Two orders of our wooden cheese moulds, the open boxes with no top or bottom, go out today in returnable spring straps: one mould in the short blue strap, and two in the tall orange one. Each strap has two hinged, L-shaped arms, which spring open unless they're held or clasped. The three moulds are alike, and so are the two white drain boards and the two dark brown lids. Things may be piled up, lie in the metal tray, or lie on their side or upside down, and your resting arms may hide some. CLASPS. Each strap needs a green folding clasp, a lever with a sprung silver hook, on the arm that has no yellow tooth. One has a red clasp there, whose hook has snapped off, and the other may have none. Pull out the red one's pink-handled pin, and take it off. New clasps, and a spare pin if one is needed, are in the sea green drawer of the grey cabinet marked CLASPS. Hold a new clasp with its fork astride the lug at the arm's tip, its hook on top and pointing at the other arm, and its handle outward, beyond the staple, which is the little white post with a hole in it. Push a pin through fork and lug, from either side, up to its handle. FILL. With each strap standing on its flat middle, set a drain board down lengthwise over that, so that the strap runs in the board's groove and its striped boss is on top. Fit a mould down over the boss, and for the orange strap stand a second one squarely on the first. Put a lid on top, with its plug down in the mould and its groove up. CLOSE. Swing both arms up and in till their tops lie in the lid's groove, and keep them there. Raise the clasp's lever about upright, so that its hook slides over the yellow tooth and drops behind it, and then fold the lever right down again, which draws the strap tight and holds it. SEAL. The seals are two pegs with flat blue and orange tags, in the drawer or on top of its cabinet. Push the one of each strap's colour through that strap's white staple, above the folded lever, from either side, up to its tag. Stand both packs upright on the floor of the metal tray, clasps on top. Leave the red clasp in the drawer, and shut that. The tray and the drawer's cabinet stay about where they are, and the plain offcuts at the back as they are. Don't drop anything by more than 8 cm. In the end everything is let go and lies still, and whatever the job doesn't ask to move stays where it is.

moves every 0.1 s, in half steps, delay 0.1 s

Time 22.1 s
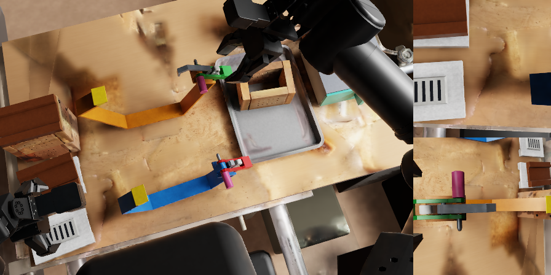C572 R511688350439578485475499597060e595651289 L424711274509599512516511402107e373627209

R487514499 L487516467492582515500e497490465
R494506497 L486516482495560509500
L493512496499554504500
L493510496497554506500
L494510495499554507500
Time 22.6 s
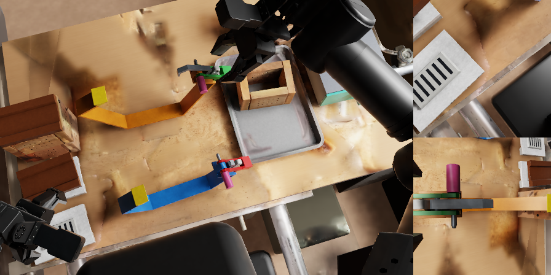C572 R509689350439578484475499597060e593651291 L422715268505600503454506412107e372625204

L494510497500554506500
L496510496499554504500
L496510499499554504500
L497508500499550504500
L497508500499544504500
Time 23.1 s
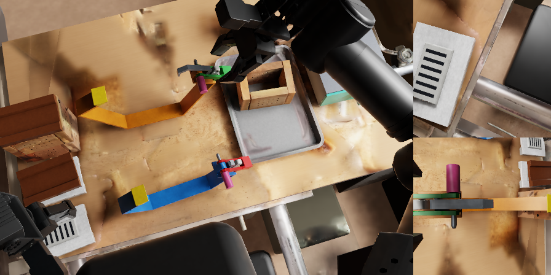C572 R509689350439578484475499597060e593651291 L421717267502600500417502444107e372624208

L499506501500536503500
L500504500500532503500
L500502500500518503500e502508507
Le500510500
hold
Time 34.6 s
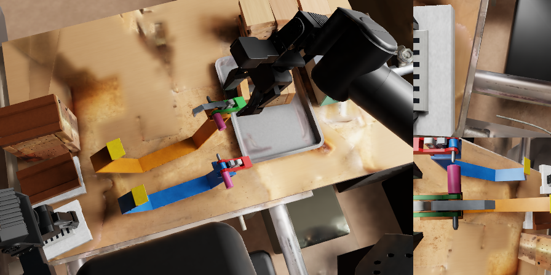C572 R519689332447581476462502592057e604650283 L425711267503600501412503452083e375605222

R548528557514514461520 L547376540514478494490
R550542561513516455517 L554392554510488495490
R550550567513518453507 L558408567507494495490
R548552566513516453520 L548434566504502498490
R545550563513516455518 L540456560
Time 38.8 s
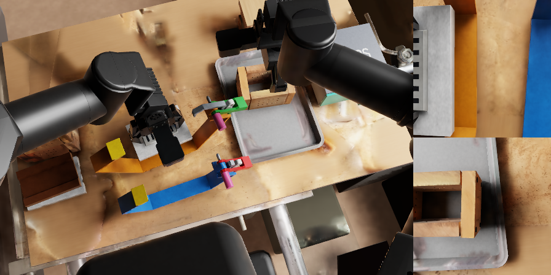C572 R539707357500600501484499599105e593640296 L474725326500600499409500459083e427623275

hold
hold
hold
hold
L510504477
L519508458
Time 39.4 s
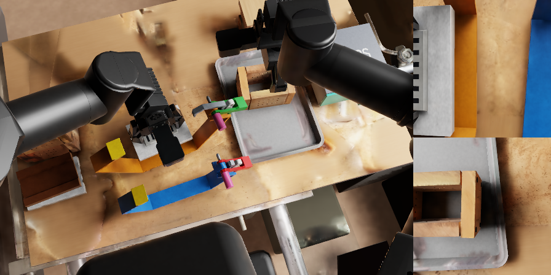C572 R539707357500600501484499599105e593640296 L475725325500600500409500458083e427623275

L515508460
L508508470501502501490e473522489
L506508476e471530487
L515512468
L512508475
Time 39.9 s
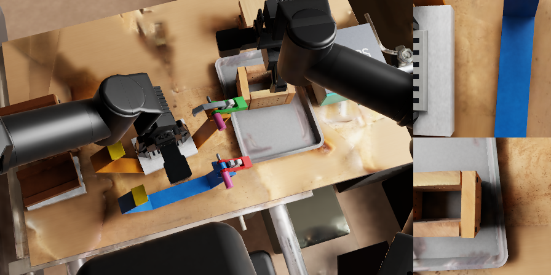C572 R539707357500600501484499599105e593640296 L479728316500600501409500459083e422626273

L505504486
L501508496e488524492
L499512499e488532492
L501518496
L500516497
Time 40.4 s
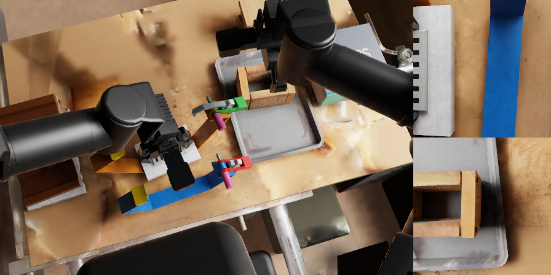C572 R539707357500600501484499599105e593640296 L480730314500600500409500459083e421629272

L499514501
L500510500500500500517
L499506499500500500518e494514495
L500502500500500500515e494512495
L499502499499500499505
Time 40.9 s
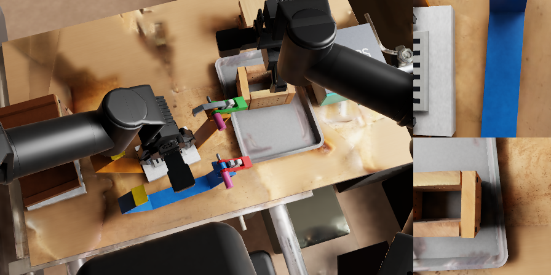C572 R539707357500600501484499599105e593640296 L480732315500600501409500459099e421632272

hold
hold
hold
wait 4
R499526499
R499548499
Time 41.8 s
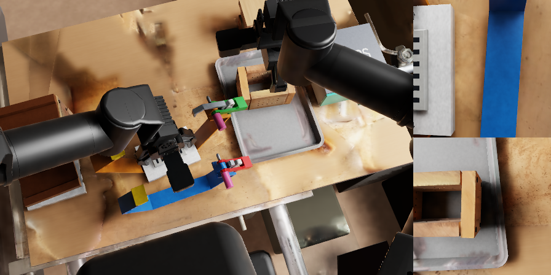C572 R539708357500600502484498599105e593641295 L479732315500600500409500459100e421632272

R498542493
R498536493
R497534497499498501500
R498536496
R500524497
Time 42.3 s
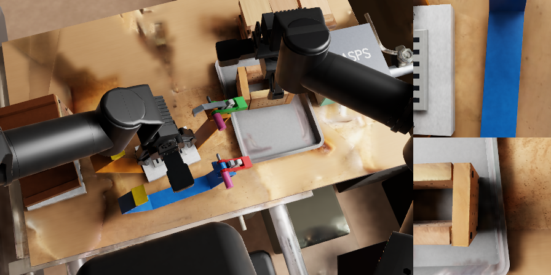C572 R539717356500600501483499599105e592644295 L479732315500600500409500459100e421632272

R497520497
R496518499
R497518497
R499518499
R499518499
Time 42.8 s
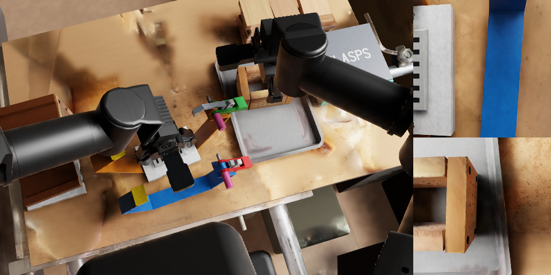C572 R539721356500600501483499599105e591646294 L479732315500600500409500459100e421632272

R497518497
R497512497
R497506497500500500460
R499504499500500500460
R497502497500498500460
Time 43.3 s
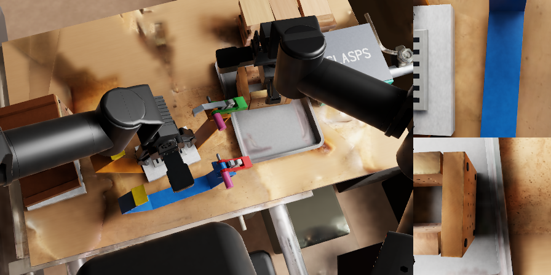C572 R539723356500600501484499599087e591647294 L479732315500600500409500459100e421632272

R499502499500498500460
R499502499500498500460
R499502499499500499460
hold
hold
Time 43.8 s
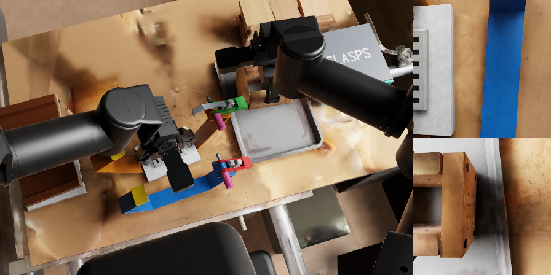C572 R539723356500600501483499599087e590647294 L479732315500600500409500459100e420631271

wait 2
L500480500
L500462500
L502448507501498499500
L499444510501496499500
R499484499 L492446530504486496500e476490491
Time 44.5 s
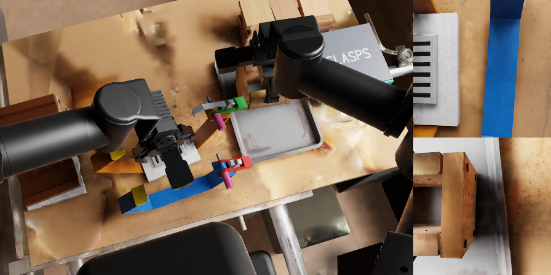C572 R539723356500600501483500599087e590647295 L479723315500600500409500458100e418629271

R499468499 L484452550505476491500e475500488
R487456505 L472450572505464486500
R479448514503500503490 L463442585506456484500
R443458515503496503490 L449438580506452487500
R414468517504494501490 L441438565505452486500
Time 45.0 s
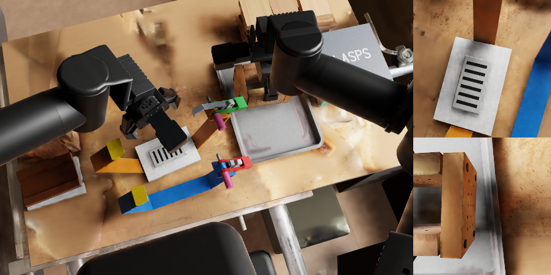C572 R532717356501600499482501598087e584645298 L470708333511599507431512429100e410626267

R382470517504492501490 L424442539502452489500
R371466520503492503490 L410446521498450490500
R359464512501490501490 L399450498495450490505
R361466504503490500490 L389450486494448492505
R363472481503488500490 L383454477494448492500
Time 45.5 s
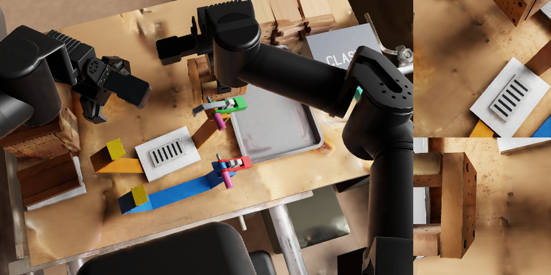C572 R499712356501600499473501596087e562645303 L445696335515598509471513405103e397622257

R371476464500488500490 L384458476494450492500
R387482443499488499490 L382468469491450492500
R403486431501490499490 L384474465488448492500
R437494418503490500490 L390486460488452492500
R460498407501490501490 L398492461490456493500
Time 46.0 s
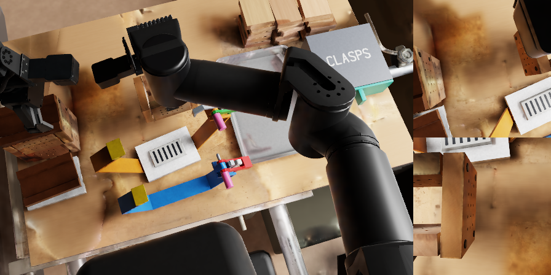C572 R477710341503600499465502594087e547645303 L419690327518598508512506401104e385619245

R495508395500490503490 L423498465491466495500
R517510389502492504490e545512501 L446498476494476495500
R527512408502494504490e543508501 L475498488497490497500
R521508432503494503490 L491500498
R511512467
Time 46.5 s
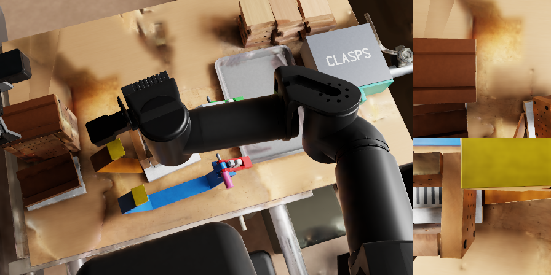C572 R480714316501600500460500592087e552649302 L407690322520598507529501404104e380619238

R502518486
R500508503
R500500506
R499494507
R498494509
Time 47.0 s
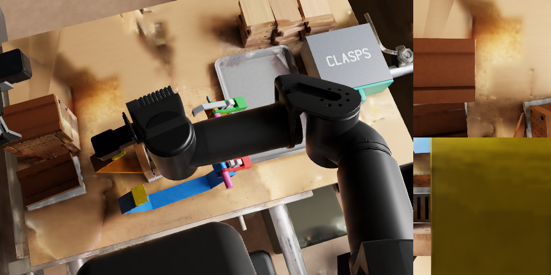C572 R480717314501600500459501591087e553651301 L407690322520598506529500404104e381619238

R498492509
R498492509
R497494506
R499494504
R499496501
hold
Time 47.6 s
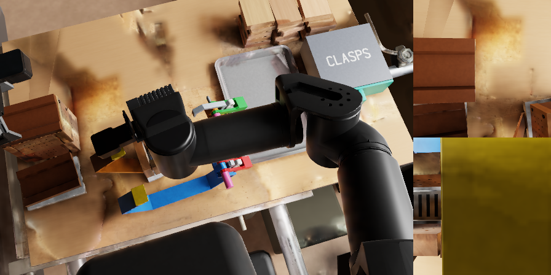C572 R480716315500600500459500591087e553651301 L407690322520598506529500404104e381619238

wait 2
R500506500
R500512500
R501518499
R500518497
R500518497
R500516497
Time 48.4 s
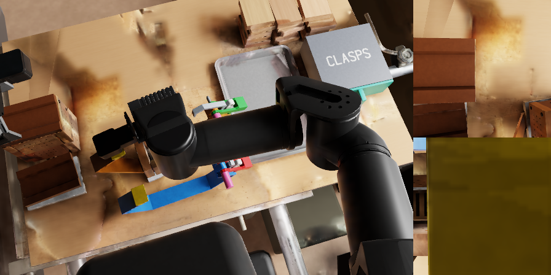C572 R480719315500600501460500591087e553652300 L407690322520598506529500404104e381619238

R500510497500500500516
R499504499500500500516
R499502499500500500514
R501506496499500499505
R501506496
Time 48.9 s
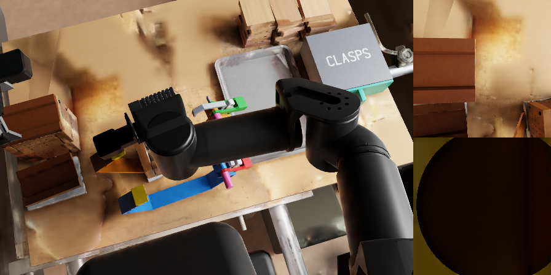C572 R480720315500600501460499592102e553653300 L407690322520598506529500404104e381619238

R501506496
R503504494
R503504497
R501502499
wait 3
L504526501
L507548501
L508542497
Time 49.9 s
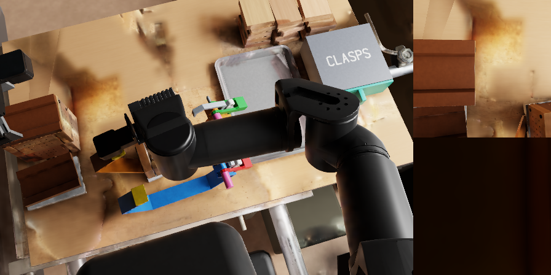C572 R480720315500600500460500592102e553653300 L408694323519598507529501404104e381620238

L508536497
L507534501
L510534498499500499500
L507526498
L506520500
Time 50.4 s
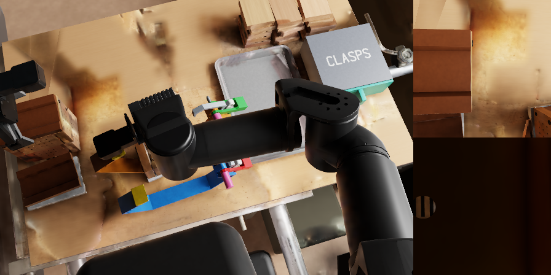C572 R480720315500600500460500592102e553653300 L409701323520598507529501404104e382624240

L506518500
L506518500
L504516498
L504516498
L506516500
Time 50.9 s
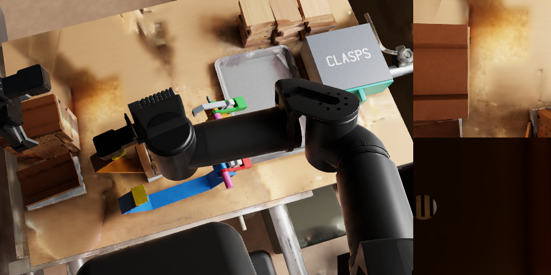C572 R480720315500600500460500592102e553653300 L409705323520598507530501404104e383625241

L506514500
L504508498500500497460
L503504497500500497460
L501502499500500500460
L500502500500500500460
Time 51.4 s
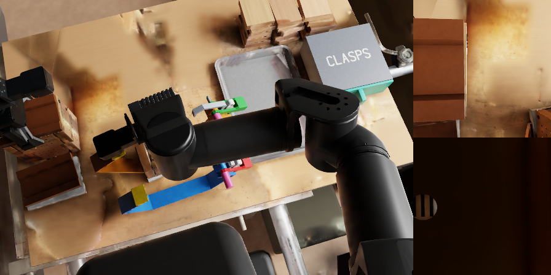C572 R480720315500600500460500592102e553653300 L410706323520598507529500404086e383626241

L500502500500500500460
L500502500500500500460
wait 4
R500482500 L500484500
R500462500 L500468500
R502430504499498507500 L507458507
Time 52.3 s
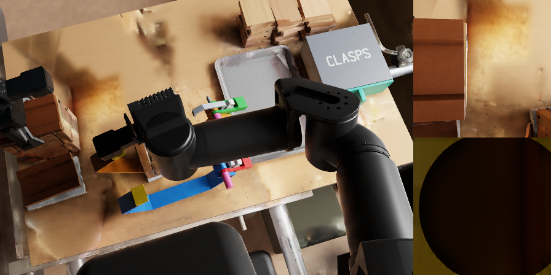C572 R480717314501600500460501591102e556652301 L410705322520598505530499404086e383626242

R506414508495500514500 L517450520504498498490
R513392515490502532480 L543460539506496497490
R521380516484500545480 L564470555506496497490
R536386522480502549485 L587474571507494495490
R542398525478504551500 L600474577505492494490
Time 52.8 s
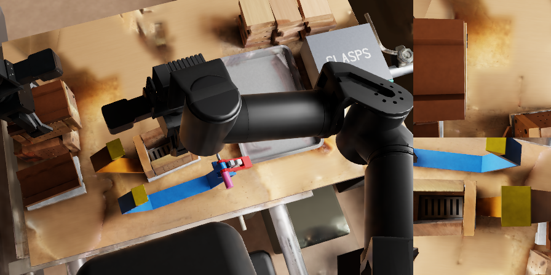C572 R484691316473595487458501591082e572649299 L420699331521597508535501406086e388624248

R561422531480504552500 L598474562505494491490
R575440536480504552500e611528431 L587476541505496491490
R597470545477506549484e607524421 L579480526504496493490
R610486554477506549484 L583482521504498493490
R610508551477506546480 L608486517503498497490
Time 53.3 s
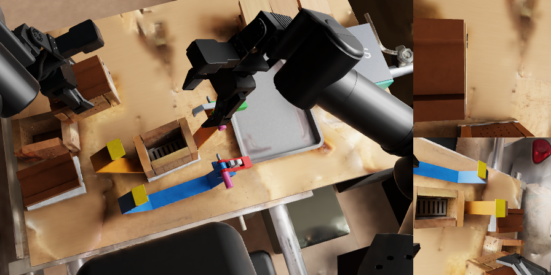C572 R505677325431564468457499590067e596657284 L444696341525596512540501409086e402627261

R603516547477506544489 L625492514501494501490
R584536538477504544494 L627494497500496503490
R570552533478504545500 L615494483502498504490
R543572521475504545500 L591492456499500504490
R528582517477504544500 L580488432
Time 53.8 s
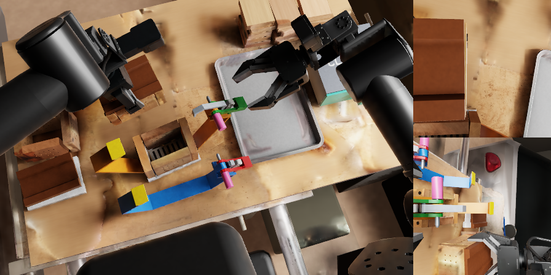C572 R522685333413529460458499591059e598665275 L467697337520597512544502410086e412630268

R512572511483502533485e443530513 L562488411497506500490
R502552510487504523485e454512521 L553488397497506500490e494520492
R502524507495502509490 L541490413497506500490e490492496
R497506503 L527488441
R497496503 L510496477
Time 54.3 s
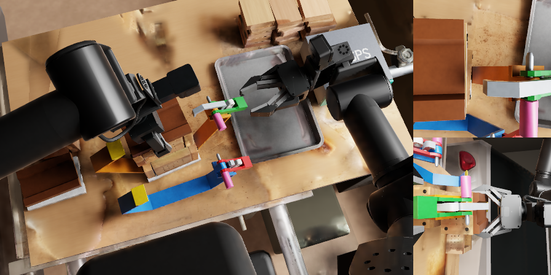C572 R524697334409509460459500591044e589671276 L479697315519598508541500409086e413633268

R499496501 L504508493
R500496503e509486511 L503506500e494484500
Re509486511 L503498503e496478502
R501504501 L496490510
L499490510
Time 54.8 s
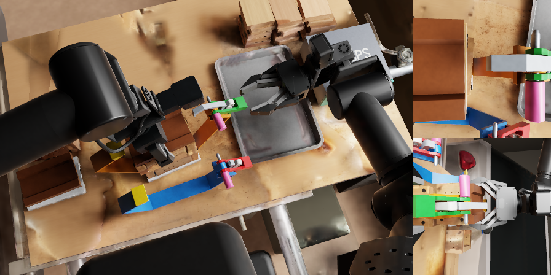C572 R524696334409509460459500591044e590669277 L479699313519598509541500409086e412631268

L503492503
L503490503
L503492503
L501494501
L501498501
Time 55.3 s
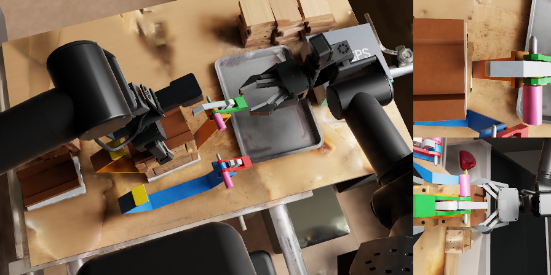C572 R524696334409509460460500591044e589669277 L479699314519598509541500409086e412631268

hold
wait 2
L503506503500502500490
L506512505
L504516504499504501490
L503516503e502468507
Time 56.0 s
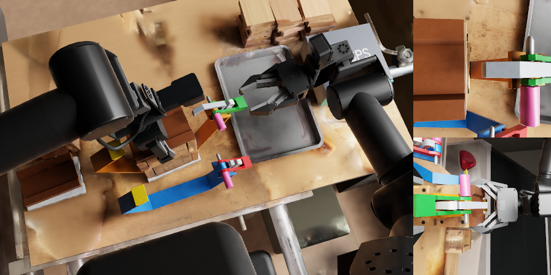C572 R524696334409509460460500591044e590669277 L480700314520598509540500408086e412630268

L500514503e499464504
L492512506
L494512503
L499510499499500499518
L500506500500500500518e499488501
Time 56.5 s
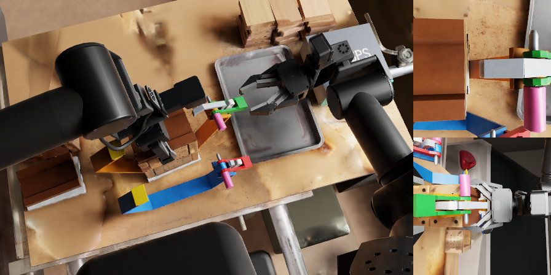C572 R524696334409509460460500591044e590669277 L481703315520598508539500408086e413626269

L497504500500498500515e500486503
L493506499500500503505
L494508497
L494508497
L497506494
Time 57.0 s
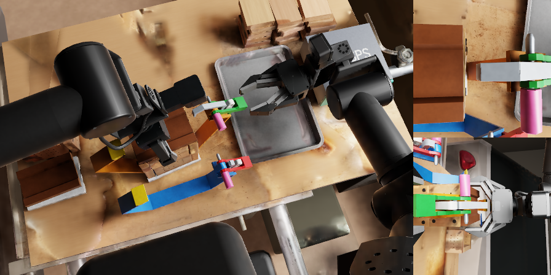C572 R524696334409509460460500591044e590669277 L481703315520598509539501408103e412624269

L497504497
hold
hold
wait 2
R497500500 L497480497
R494500497 L493460496
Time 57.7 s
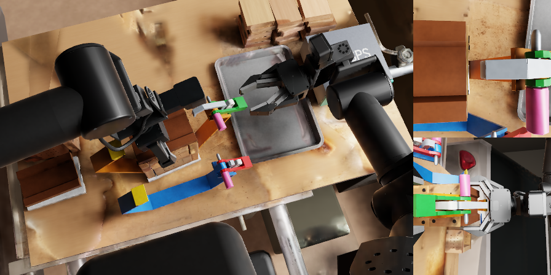C572 R524696334409509460460500592044e590669277 L480702314520598508539500408103e411622268

R494500497 L483436498501498499500
L476424494501498496500e468432482
Re509488508 L460420488507500490479e439426460
Re510486509 L440420486511500488479
R501504499 L425444472509498484481
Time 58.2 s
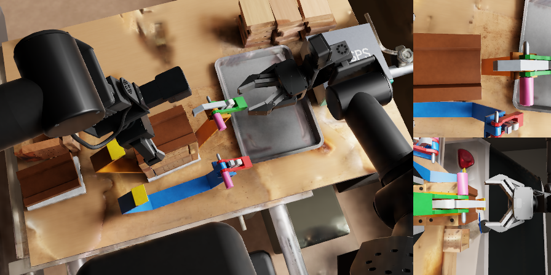C572 R523696334409509460459500591044e590668278 L473685310526596510539499408085e400613260

L421466468509498484493
L400492458508496483460
L389506453508496480461
L396530454508496480472
Re509486508 L416546459508496480491
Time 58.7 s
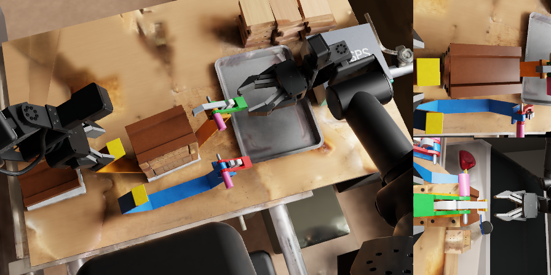C572 R523696334409509460459500591044e591667278 L450682302542589520540502408042e379614234

Re509484511 L442572463505498480500
L456590474505496480500
L473586479501496484473
L482572484499498489473
L495538493500500494482
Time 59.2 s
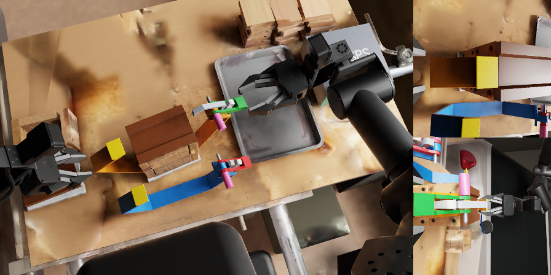C572 R523696334409509460459500591044e592666279 L441699297555580525540501409018e373622215

L495518493
hold
hold
hold
hold
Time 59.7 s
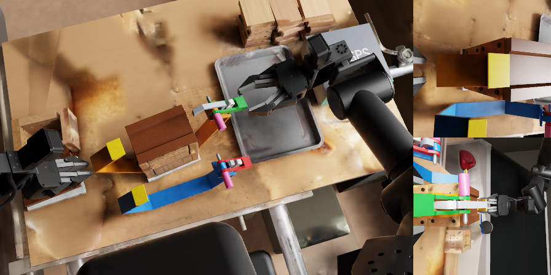C572 R522696334409509460460500592044e592666279 L441701297555580525541500409015e373624215

R480502490 L520498510503500497500
R457504479 L541496521504500493500
R468506479499498501460 L555490523509502481500
R490504488499498501460 L555484523513500471500
R498502496499500501468 L548490519511500470500
R499500499500500500475 L540494515510500477500
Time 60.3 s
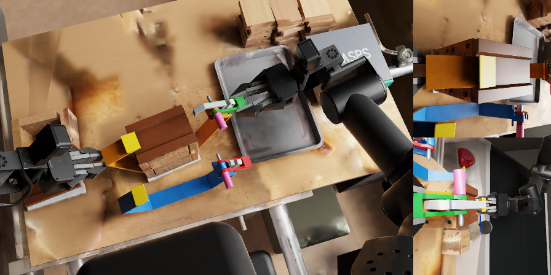C572 R518697331409508460460500592026e592666278 L452698302568566531541500409015e374627218

R499500499500498500475 L535498512508500480500
R499500499500498500475 L522498506504500487500
Re505490507 L516500506502500491500
Re505490507 L517498508505500491500
L520498508505500491500
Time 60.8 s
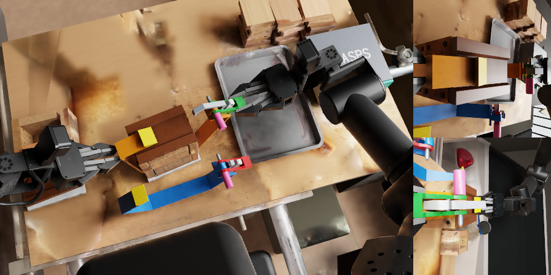C572 R517697331409508460459500591026e592666279 L458698305575557534542500409015e375630219

L517500505504502490500
L514500505502502491500
L514500505504500493500
L516498506504500493500
L513500504503502494500
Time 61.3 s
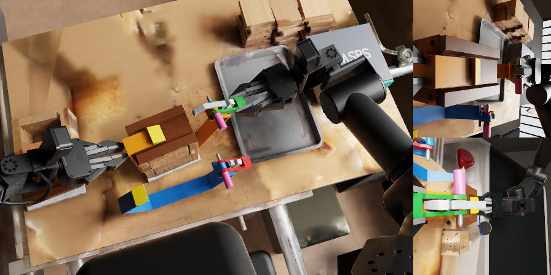C572 R517697331409508460459500591026e593666279 L461698306579550536542500409015e376633221

L507500501
L506498500
L506498500
L506498500
L506496500
L504496498
L504498498
L504498498
L504498498
L504498498
L504498498
L504498498
L504498498
R483490492506500487490 L504498498
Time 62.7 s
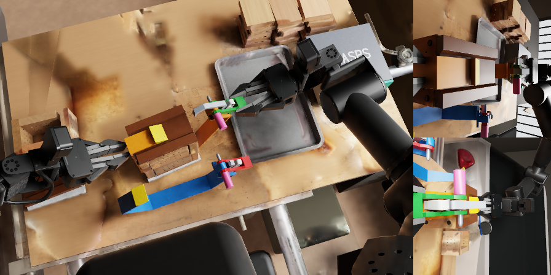C572 R518697331409508460459500591026e594664279 L461698306579549536541500409015e376633221

R470480486511500473490 L504498498
R464478478514498467490 L503498500
R462480476515498468490 L503498500
R461482478515498468490 L504496498
R462484479514498470490 L504496498
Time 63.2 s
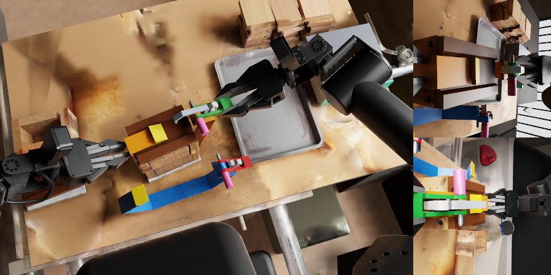C572 R508692328414536463460499592026e602656280 L461698306579549536541500409015e376633221

R477490484509498481490 L504498498
R481494488506498484490 L503498500
R480494490508500483490
R477494490508500483490
R483494492506500487490
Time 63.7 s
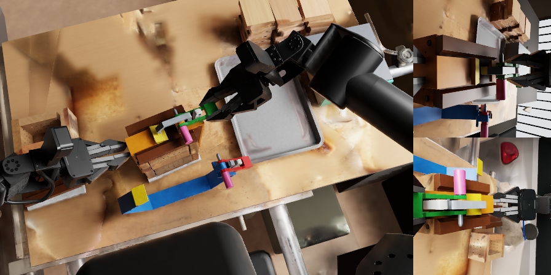C572 R502690324422553466460500591026e604651282 L461698306579549536541500409015e376633221

R487496494504500493490
R485496492503498497490
R484496491503498497490
R481496491501498496490
R480496490
